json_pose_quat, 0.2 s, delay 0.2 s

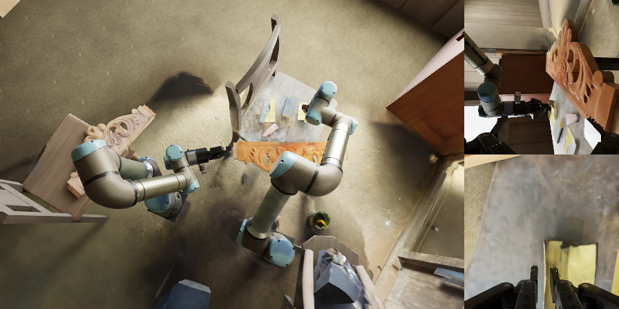R 737 -229 33, 0 0 -100, -19 98 0, 16. L 353 91 138, 57 -81 -14, -8 11 -99, 87. Camera 43 -49 1529, 21 9 -97, 38 -92 0
{"right": {"position": [0.737, -0.229, 0.033], "rotation": [0.002, 0.097, -0.995, 0.000], "gripper": 0.016}, "left": {"position": [0.353, 0.091, 0.138], "rotation": [0.196, -0.228, 0.719, -0.627], "gripper": 0.087}}

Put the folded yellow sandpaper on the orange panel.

{"right": {"position": [0.736, -0.230, 0.028]}, "left": {"gripper": 0.088}}
